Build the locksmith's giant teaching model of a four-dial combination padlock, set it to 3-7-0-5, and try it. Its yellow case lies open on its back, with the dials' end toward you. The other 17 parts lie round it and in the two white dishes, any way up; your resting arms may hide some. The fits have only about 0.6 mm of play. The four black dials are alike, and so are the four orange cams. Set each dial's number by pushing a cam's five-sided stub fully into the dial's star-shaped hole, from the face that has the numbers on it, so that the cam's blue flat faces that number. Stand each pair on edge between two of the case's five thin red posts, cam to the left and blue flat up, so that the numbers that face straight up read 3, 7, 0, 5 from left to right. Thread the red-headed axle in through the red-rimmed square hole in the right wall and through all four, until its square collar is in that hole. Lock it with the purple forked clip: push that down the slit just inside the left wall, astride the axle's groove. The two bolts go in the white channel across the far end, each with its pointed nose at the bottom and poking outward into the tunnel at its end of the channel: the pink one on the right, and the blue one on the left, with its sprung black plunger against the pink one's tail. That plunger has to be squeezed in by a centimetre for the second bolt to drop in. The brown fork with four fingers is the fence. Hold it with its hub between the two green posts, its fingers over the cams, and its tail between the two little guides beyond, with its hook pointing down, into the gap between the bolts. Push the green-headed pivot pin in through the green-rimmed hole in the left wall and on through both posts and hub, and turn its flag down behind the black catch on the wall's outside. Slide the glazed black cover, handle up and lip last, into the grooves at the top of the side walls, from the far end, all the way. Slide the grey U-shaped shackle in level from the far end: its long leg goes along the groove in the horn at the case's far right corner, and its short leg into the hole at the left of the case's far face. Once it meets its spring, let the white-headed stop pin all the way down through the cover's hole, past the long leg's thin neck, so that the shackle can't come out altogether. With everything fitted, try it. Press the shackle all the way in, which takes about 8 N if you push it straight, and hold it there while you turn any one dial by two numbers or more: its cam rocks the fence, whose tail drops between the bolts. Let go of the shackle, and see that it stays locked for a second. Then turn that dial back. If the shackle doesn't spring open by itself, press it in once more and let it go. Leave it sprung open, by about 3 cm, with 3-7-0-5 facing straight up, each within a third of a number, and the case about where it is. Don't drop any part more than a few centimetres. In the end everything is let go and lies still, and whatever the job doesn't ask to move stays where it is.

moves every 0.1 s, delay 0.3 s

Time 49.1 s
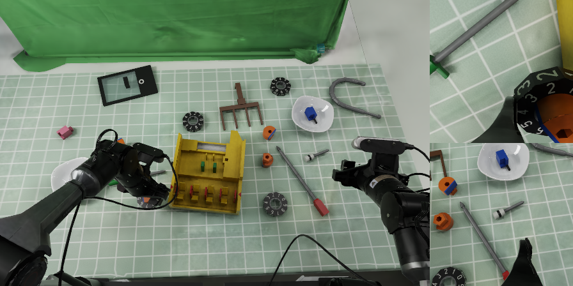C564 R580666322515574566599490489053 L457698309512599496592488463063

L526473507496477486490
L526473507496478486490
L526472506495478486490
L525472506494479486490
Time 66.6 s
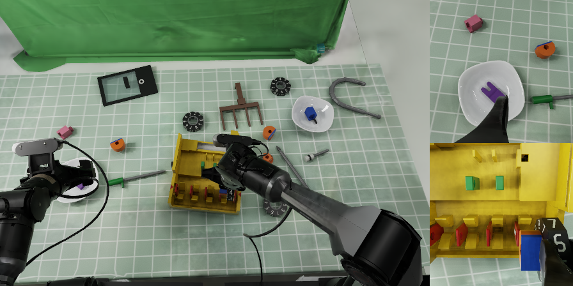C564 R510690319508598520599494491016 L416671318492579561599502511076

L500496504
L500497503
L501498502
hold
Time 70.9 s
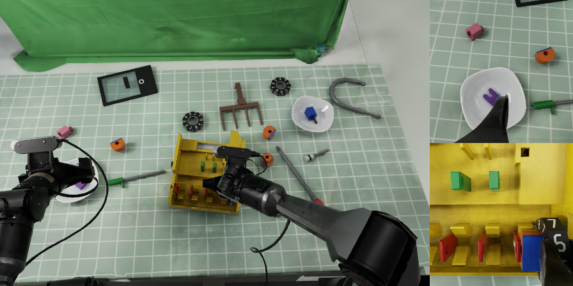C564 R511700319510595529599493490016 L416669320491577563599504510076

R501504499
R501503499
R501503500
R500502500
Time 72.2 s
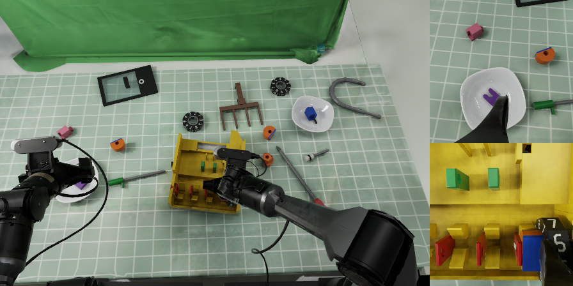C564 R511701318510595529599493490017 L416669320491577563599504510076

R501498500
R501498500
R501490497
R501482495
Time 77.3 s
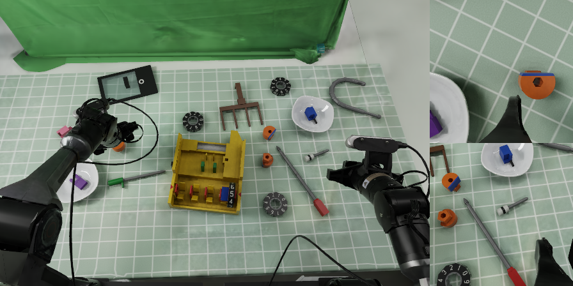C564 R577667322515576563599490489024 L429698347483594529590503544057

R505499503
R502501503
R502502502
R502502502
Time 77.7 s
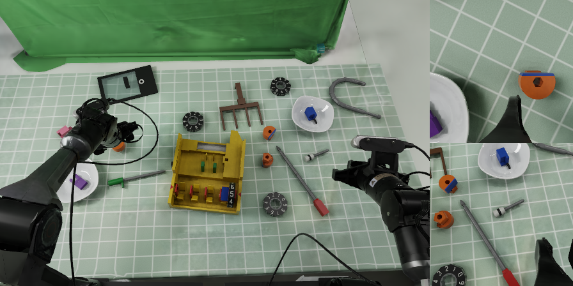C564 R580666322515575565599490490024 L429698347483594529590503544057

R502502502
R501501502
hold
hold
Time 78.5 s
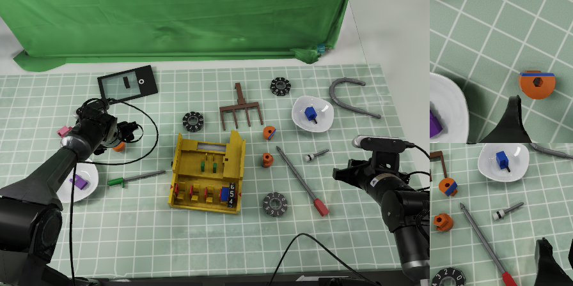C564 R580666322515574566599490489024 L429698347483594529590503544057

L496518506
L496519507
L495518506
L495512504
L496510503501499500500
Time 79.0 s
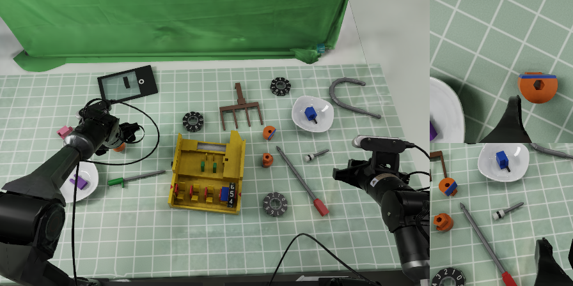C564 R580666322515574566599490489024 L429702348484595528590503543057

L496509503
L495510503
L495510503
L495510503
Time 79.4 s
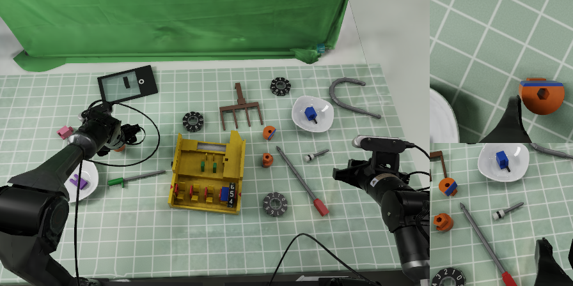C564 R580666322515574566599490489024 L429706349484595528590503544057

L495509503
L496507502
L496504501
L496502500
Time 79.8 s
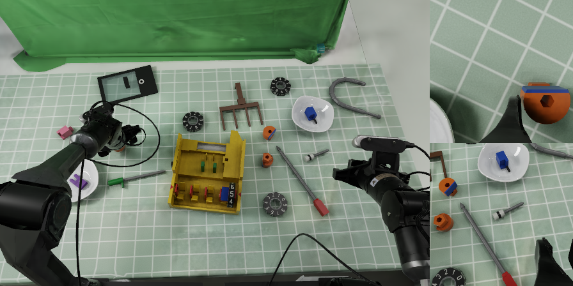C564 R580666322515574566599490489024 L429709350484595528590503544057

L496502500
L496502500
L497501500
L498501500501500500460
L499500500501500500460
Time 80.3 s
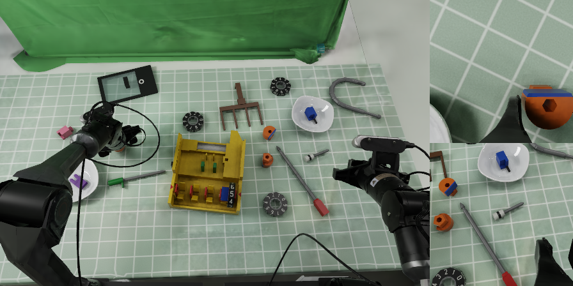C564 R580666322515574566599490489024 L428710350484595528590503544057

L499500500500500500460
L499500500500500500461
L499500500500500500461
L500500499500500500461
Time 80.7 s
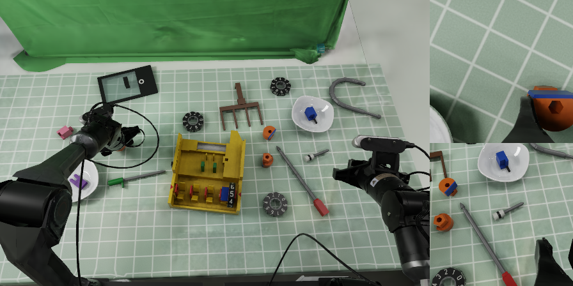C564 R580666322515574566599490489024 L428710350483594529590503544039

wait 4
L501490499
L502480498
L511465495499504499490
L519453494499507498490
L535447491499512497490
L546448486499517496490
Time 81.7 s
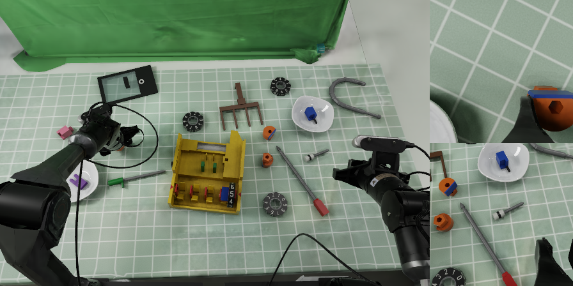C564 R580666322515574566599490489024 L427707349483595528590503544039

L548456484498518495490
L546464485498517495490
L543469486498516496490
L531478490499511497490
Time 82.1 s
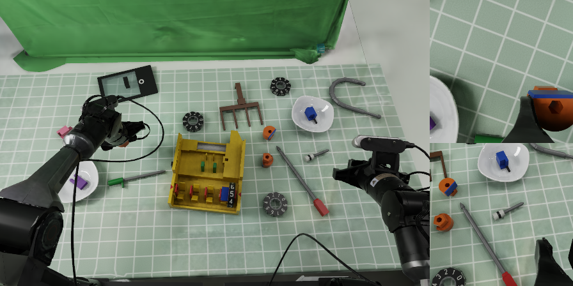C564 R580666322515574566599490489024 L438692345490596528596501529039

L532479490499511497490
L535478489499513496490
L542475487499516496490
L545476485499517495490
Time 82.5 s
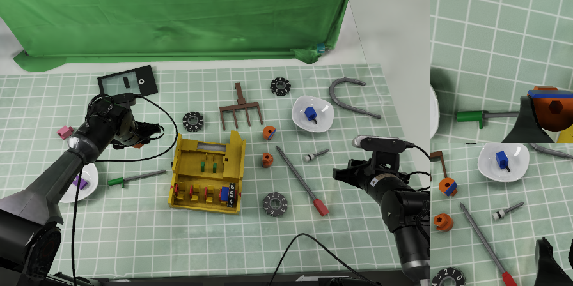C564 R580666322515574566599490489024 L448686341496597526599499516039

L546478484499517495490
L545481484499517495490
L546482484499517495490
L546485483498517495490
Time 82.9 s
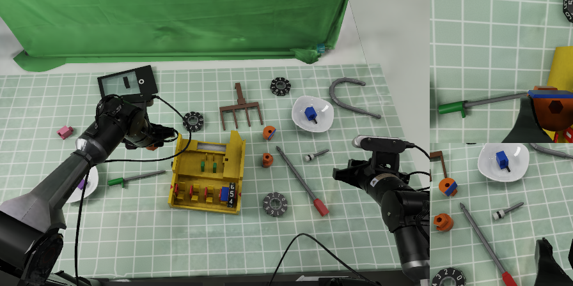C564 R580666322515574566599490489024 L459682338503597524600497502039

L544487483498517495490
L545492483497517496490
L546495483497517496490
L545496483497517496490
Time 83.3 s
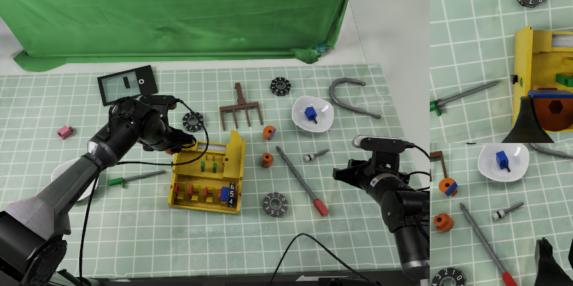C564 R580666322515574566599490489024 L472677333511597521598492484039

L545499483497517496490
L546500482497518495490
L545501483497517495490
L545503483497517495490
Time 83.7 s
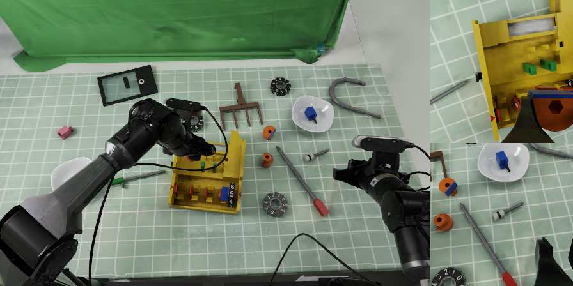C564 R580666322515574566599490489024 L485677329518597516594488467039

L546505483498517495490
L545506483498517495490
L546508483498517495490
L547509484498517495490
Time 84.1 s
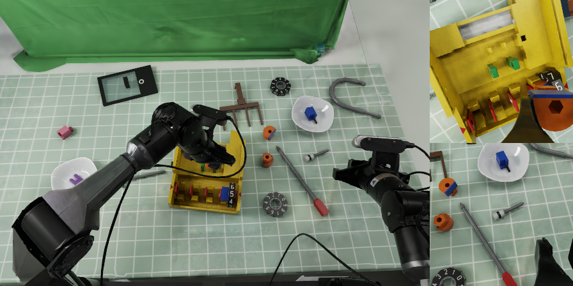C564 R580666322515574566599490489024 L499680323524597508585483450039

L547510484499517494490
L547512484499517494490
L546514484499516494490
L546515484499516494490
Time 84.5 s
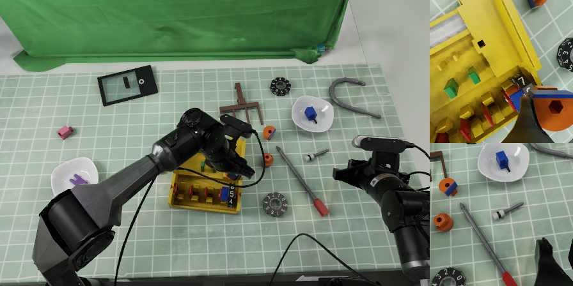C564 R580666322515574566599490489024 L512685319528596501574479436039

L534508488499512495490
L532510489499511495490
L531512489499511495490
L532513489499511495490
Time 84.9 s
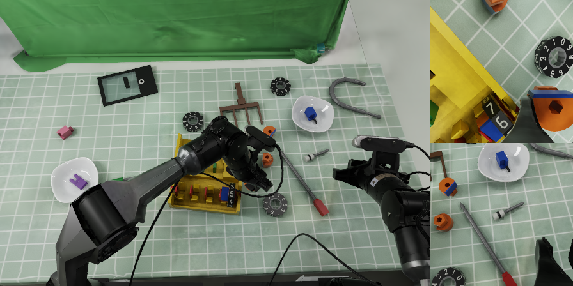C564 R580666322515574566599490489024 L523691315530595495564476427039

L530512489499510495490
L523505492500507496490
L519503493500506496490
L517503494500505496490
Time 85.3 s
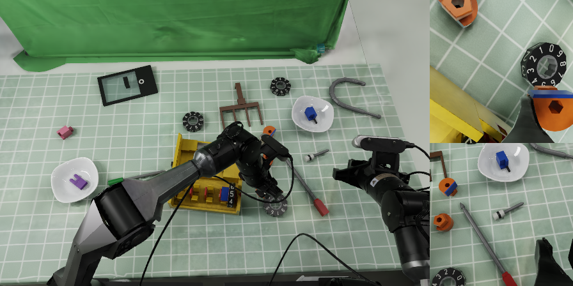C564 R580666322515574566599490489024 L530697312531594490555473421039

L517503494500505496490
L516502494500504496490
L516501495500504496490
L515500495500503496490
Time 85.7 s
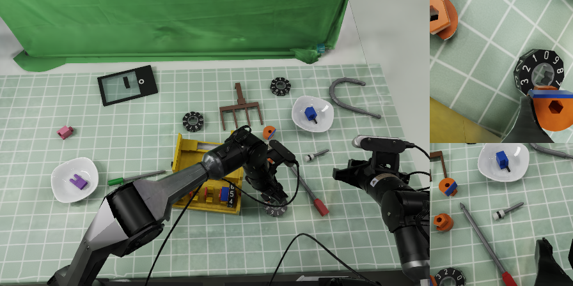C564 R580666322515574566599490489024 L534701311531594487550472418039

L515500495500503496490
L515500495500504496490
L513498496500503497490
L511496496500502497490
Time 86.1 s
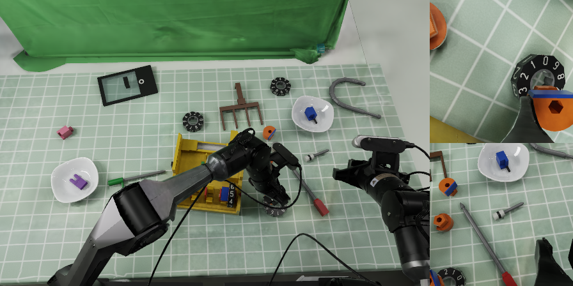C564 R580666322515574566599490489024 L536704310532594486548471417039

L509494496500502497490
L508493496500502497490
L508494496500501497490
L508493496
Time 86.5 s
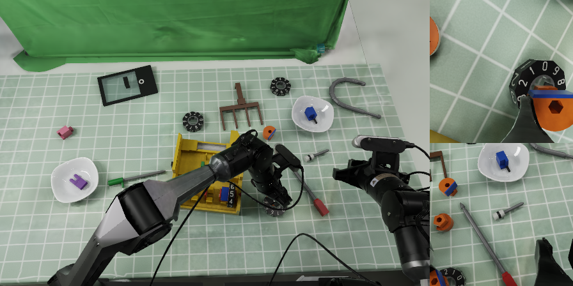C564 R580666322515574566599490489024 L537705310532594486547471416039

L506495497
L505496498
L502497500
L501498500
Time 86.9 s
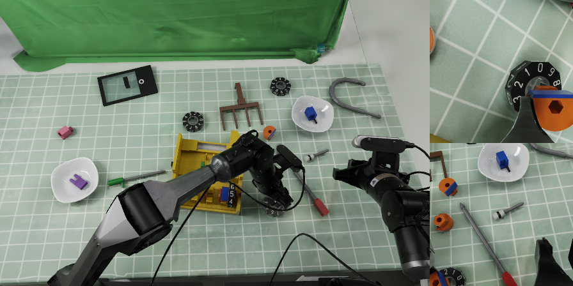C564 R580666322515574566599490489024 L539704309534593485545470416039

hold
hold
L500502499500501500490
L499505498
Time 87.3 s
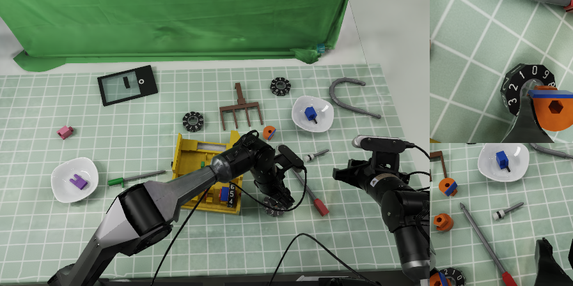C564 R580666322515574566599490489024 L539704309535593485545470416039

L499507497499501501490
L499507497
L498507497
L497510497
L497512498
L497512498
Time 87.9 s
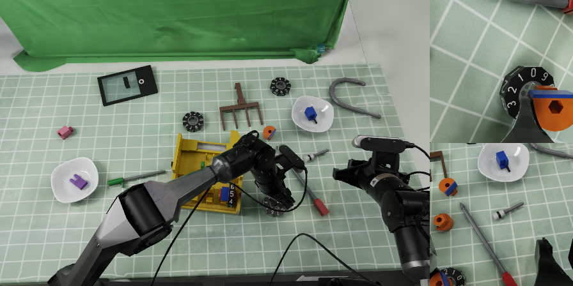C564 R580666322515574566599490489024 L540704309535592485544470415039

L497511498
L497509498
L497507499
L496507499
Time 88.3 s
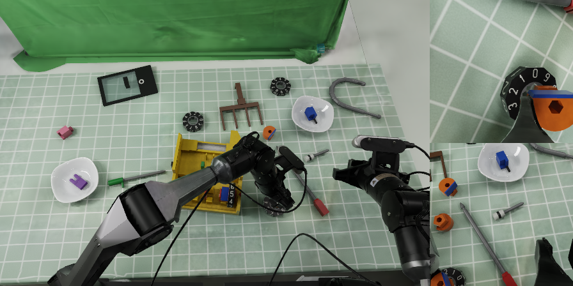C564 R580666322515574566599490489024 L540705309535592485544470415039

L496506502
L495505505
L495503508
L495501509
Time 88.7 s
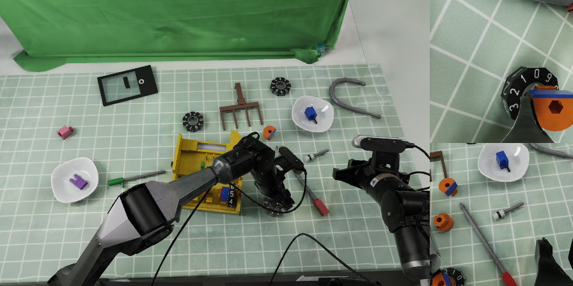C564 R580666322515574566599490489024 L540706309535593485544470415039

L496500508
L497499506
L498499504
L497499504
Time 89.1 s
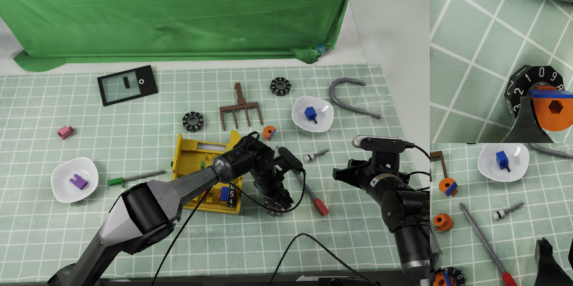C564 R580666322515574566599490489024 L539707309534593484544470415039

L497498503
L497498503
L498498503
L499499502
hold
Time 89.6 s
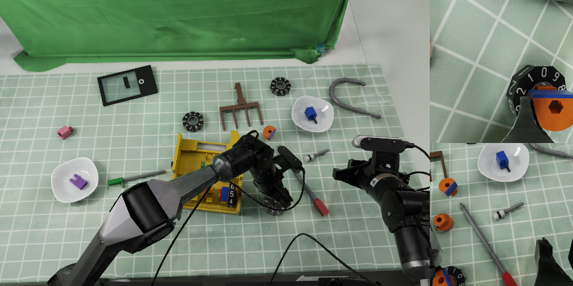C564 R580666322515574566599490489024 L539707310534593484544470415039

hold
hold
L500502502501500501490
L500504503502500501490
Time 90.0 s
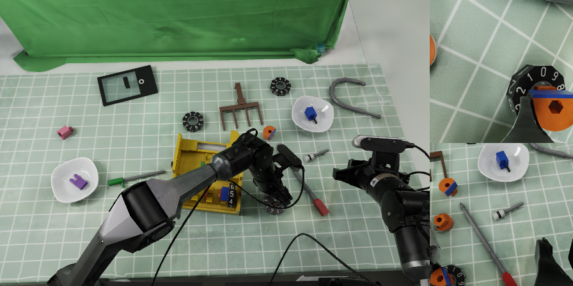C564 R580666322515574566599490489024 L539707311534593484544470415039

L500504501506500501490
L500504500509500501490
L500505499511500502490
L501504498512500502490
L501505498512500502490
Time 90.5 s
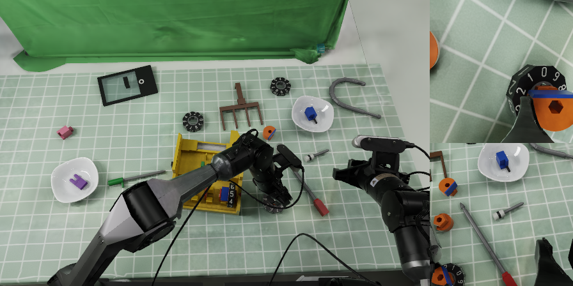C564 R580666322515574566599490489024 L539708311533593487544472415039

L501506497511500502490
L501506498511499502490
L501507497511499502490
L501507497511500502490
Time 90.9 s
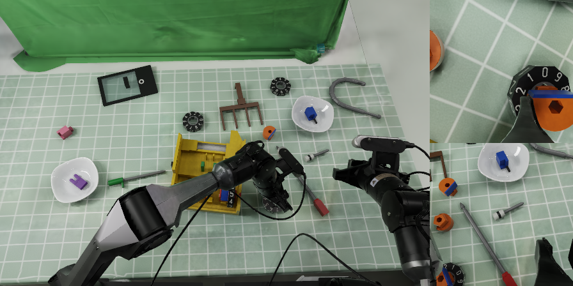C564 R580666322515574566599490489024 L539708311532595497544482412039

L500508496510500502490
L500508496510500502490
L500507496510500502490
L500506497507500501490
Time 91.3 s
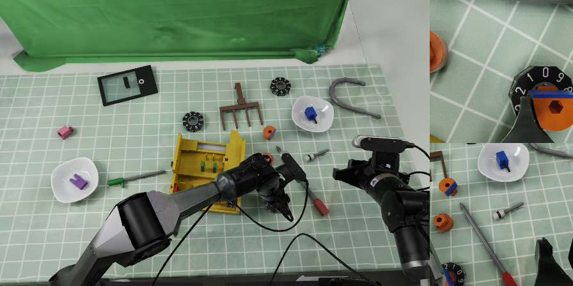C564 R580666322515574566599490489024 L539708311530595509545494411039

L500503497504500500490
L499501498
L499501498
L500502498
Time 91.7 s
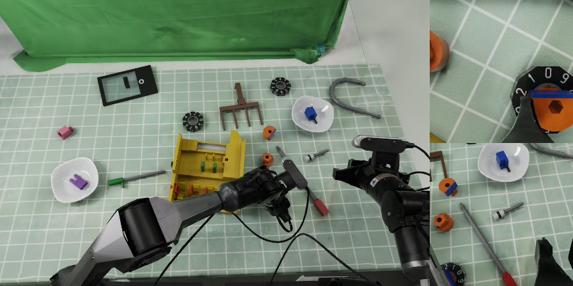C564 R580666322515574566599490489024 L539710311528595516545501411039

L500501498
L500501498
L500501498
L500501498
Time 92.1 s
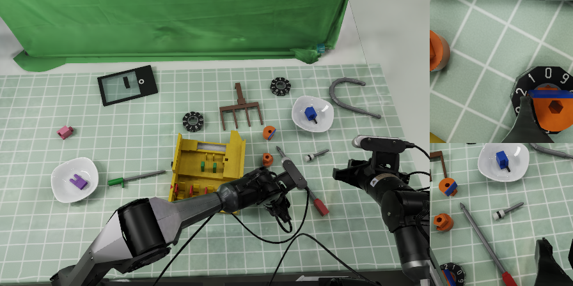C564 R580666322515574566599490489024 L539710311529594516545502411039

L500501498
L500501498
hold
hold
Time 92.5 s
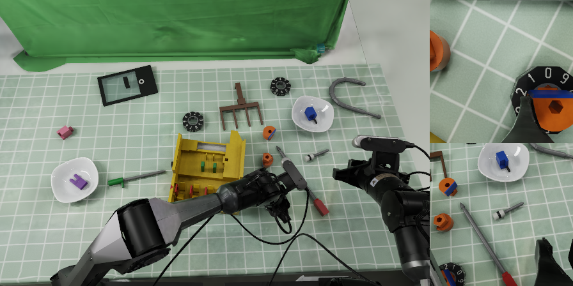C564 R580666322515574566599490489024 L539710310529594517545502411039

L500500500
L500499501
L500499501500500500516
L500499500500500500516
L500499501500500500514
L500498501
L500498502
L500498502
L498493501
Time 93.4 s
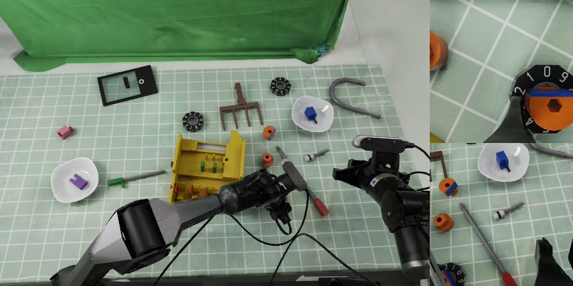C564 R580666322515574566599490489024 L539710310528594517545502411054

L496488499
L493480498
L491474497
L493480497
L495488498
L497496499
L498498499
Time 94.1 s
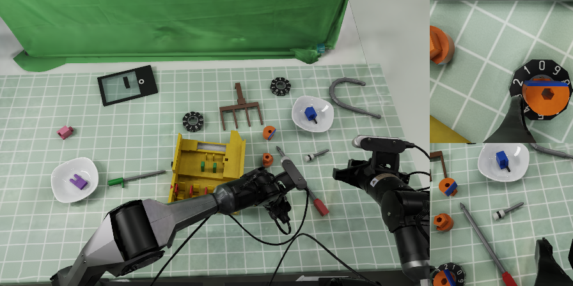C564 R580666322515574566599490489024 L538705309529594517545502411054

L499498500
L499498500
L499497500
L499498500
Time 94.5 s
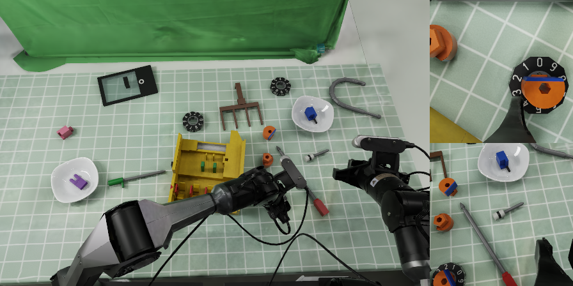C564 R580666322515574566599490489024 L537704309529594517545503411054

hold
hold
hold
hold
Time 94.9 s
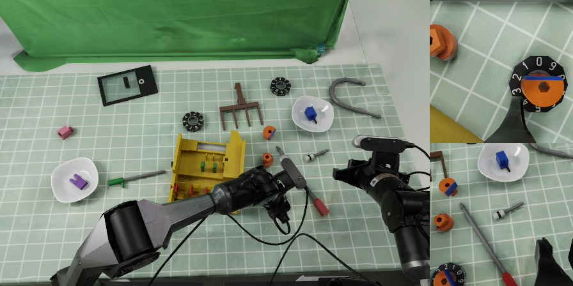C564 R580666322515574566599490489024 L537703309529594517545503411054

L499500502500504500527
L498499504500507500527
L498499504500512501514
L497500504500515501500
L498499503501517500500
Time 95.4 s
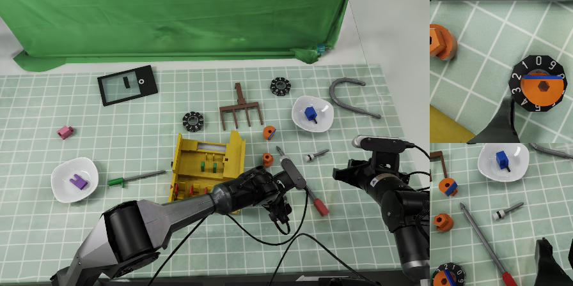C564 R580666322515574566599490489024 L537703309529594516542503409080

L500498503501518499500
L500498503501515499500
L500499503500513500500
L500499502500508500500
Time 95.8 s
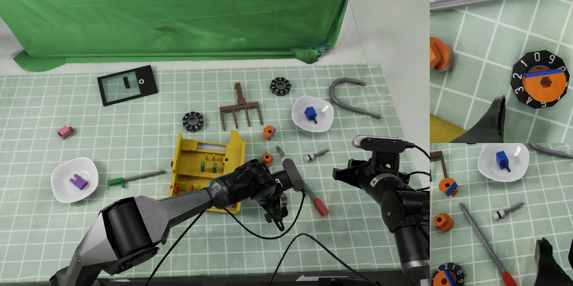C564 R580666322515574566599490489024 L536703310530595511525503403081

L501499502500504500500
L502500502
L502500502
L502500502
